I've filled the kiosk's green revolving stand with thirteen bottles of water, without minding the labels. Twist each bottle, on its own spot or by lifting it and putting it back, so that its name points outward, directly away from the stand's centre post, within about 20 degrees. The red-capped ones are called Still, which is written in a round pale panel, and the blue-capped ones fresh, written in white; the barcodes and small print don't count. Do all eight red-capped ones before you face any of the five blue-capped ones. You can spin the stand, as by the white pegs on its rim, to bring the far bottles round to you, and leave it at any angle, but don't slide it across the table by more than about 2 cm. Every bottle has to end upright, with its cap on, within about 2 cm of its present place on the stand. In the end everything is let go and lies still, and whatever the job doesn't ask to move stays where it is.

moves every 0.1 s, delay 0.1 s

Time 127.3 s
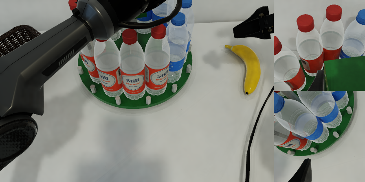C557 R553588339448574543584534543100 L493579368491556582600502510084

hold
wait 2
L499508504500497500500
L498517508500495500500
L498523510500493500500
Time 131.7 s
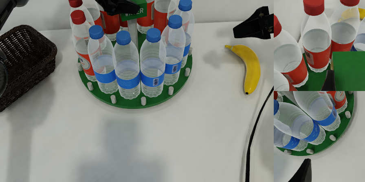C557 R553588339448574543584534543100 L493589370579558520524501403064

L499502499500503499521
L499495500500499501513
L499484500500496503500
L498474500499492504500
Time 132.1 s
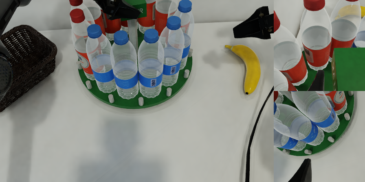C557 R553588339448574543584534543100 L493590371578560519524500403084

L500468498499489505500
L496468491499489505500
L491469486499490505500
L483476476500494504464
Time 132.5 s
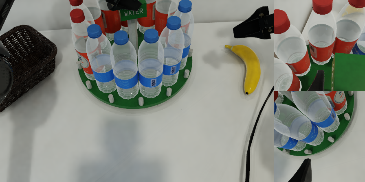C557 R553588339448574543584534543100 L492583369570566525535499406084

L477485469499497503464
L476491468499499503478
L481492479501500502495
L483493482502500502500
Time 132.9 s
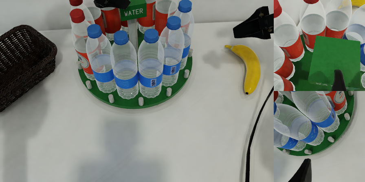C557 R553588339448574543584534543100 L486581360567570526537498407048

L485494483
L486494483501500501500
L487493486
L489493488502499501500
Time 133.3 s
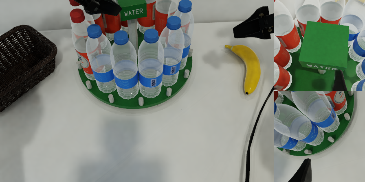C557 R553588339448574543584534543100 L482580355565571525537499407048

L490494489
L491494490
L491494492502499500500
L491494492
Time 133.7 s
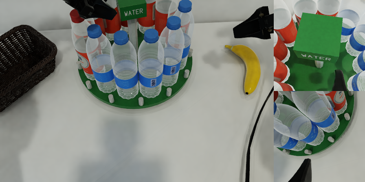C557 R553588339448574543584534543100 L480580352564572525538499408048

L492494493
L494494496
L496493498
L497493499
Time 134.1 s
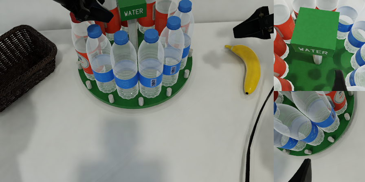C557 R553588339448574543584534543100 L479580351564573525538499408048

L497494499
L497494499
L498494499
L500496500
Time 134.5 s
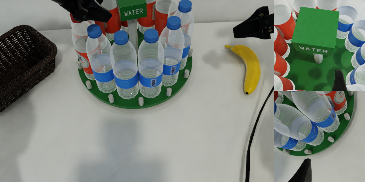C557 R553588339448574543584534543100 L478580350563573527538500408048

L501497501
L501499501
hold
hold
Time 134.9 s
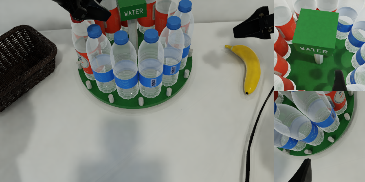C557 R553588339448574543584534543100 L478579350564572527538500408048

hold
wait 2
L495500494499499501500
L490500488499498502500
L485500483499497503500
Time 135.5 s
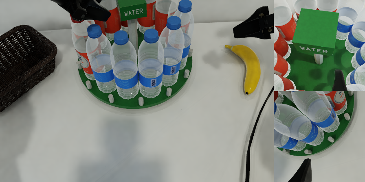C557 R553588339448574543584534543100 L477579349564572527539500408048

L481500481499497504500
L481502482499496504500
L482503483499496504500
L493513490499503504500
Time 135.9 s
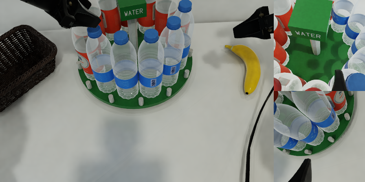C557 R553588339448574543584534543100 L472578343561573529542501409048

L503523498499509503500
L506527502499512502500
L507528502498512501500
L505521501498509501500
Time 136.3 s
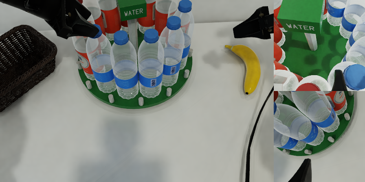C557 R553588339448574543584534543100 L472584342562575524534502406048

L502515500499506501500
L501509499498504500471
L501507499498502500471
L501506499498501500485
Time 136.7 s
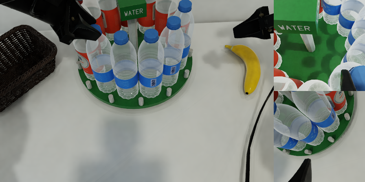C557 R553588339448574543584534543100 L473587343563575522529503404030

L501506498498501500490
L501506498497501500490
L501506498497501500490
L504492502499497498490
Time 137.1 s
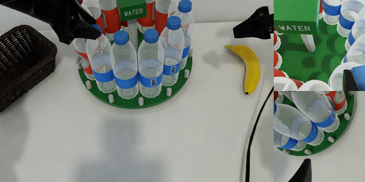C557 R553588339448574543584534543100 L473587343563575522529503404030

L508479505500492496490
L507476507501484496490
L507474507502478497490
L505474508504475497490
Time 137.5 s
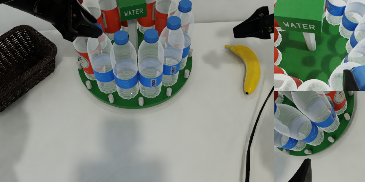C557 R553588339448574543584534543100 L473587344560576526541499409030

L504474508506473496490
L502473508508472495490
L501472508509472495490
L500472509509473495490
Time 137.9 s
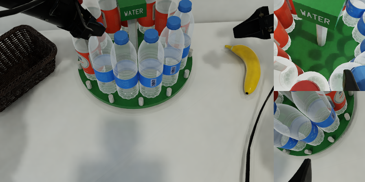C557 R553588339448574543584534543100 L474587345550577541564499424030

L499471509509473495490
L499471509510473495490
L499470508510474495490
L499471508510475495490
